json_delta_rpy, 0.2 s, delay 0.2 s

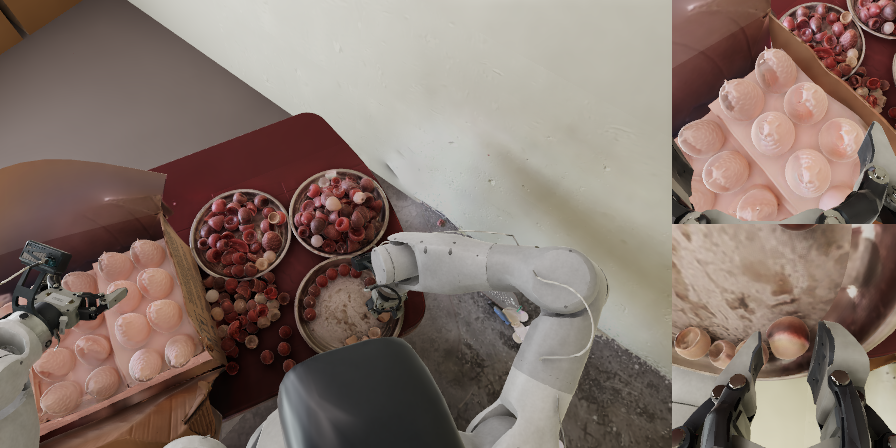R 326 -111 31, -16 9 -98, 25 -96 -13, 35. L 360 439 342, 75 -30 -58, -39 -92 -2, 126. Camera 43 17 1169, 42 -3 -91, -9 -100 -1

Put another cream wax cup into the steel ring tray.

{"right": {"position": {"x": 1.7, "y": 12.2, "z": 28.4}, "rotation": {"roll": 0.7, "pitch": -0.1, "yaw": -2.1}, "grip": 0.27}}
